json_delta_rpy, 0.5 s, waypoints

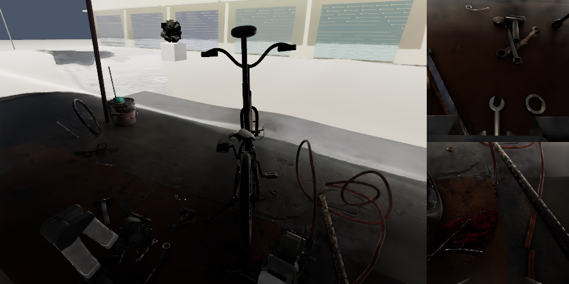R 329 -314 294, 72 -3 -70, -3 -100 1, 73. L 279 331 59, 76 11 -64, 15 -99 0, 29. Camera -185 -366 1010, 75 49 -45, 55 -84 0

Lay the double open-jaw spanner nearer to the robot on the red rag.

{"right": {"position": {"x": -0.1, "y": 0.1, "z": -0.3}, "rotation": {"roll": 0.0, "pitch": 0.1, "yaw": 0.0}}, "left": {"position": {"x": -3.4, "y": 0.2, "z": -34.5}, "rotation": {"roll": -0.1, "pitch": 1.7, "yaw": -0.5}, "grip": 0.39}}
